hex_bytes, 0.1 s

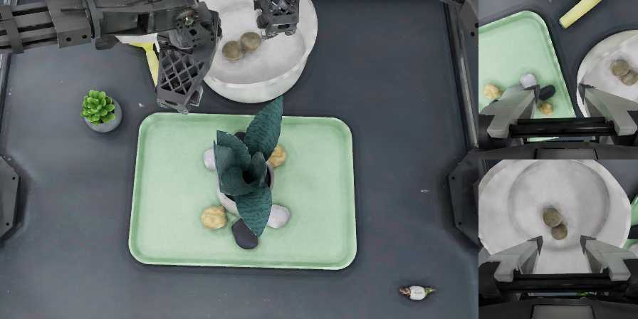R 47 680 444, -11 99 -3, 20 -1 -98, 54. L -59 661 315, 0 100 -2, 30 2 95, 54. Camera 791, 1 96 28, 100 -1 0

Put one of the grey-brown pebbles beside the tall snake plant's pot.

7EE7DE8038008008001EF8158097F47F38037CF203
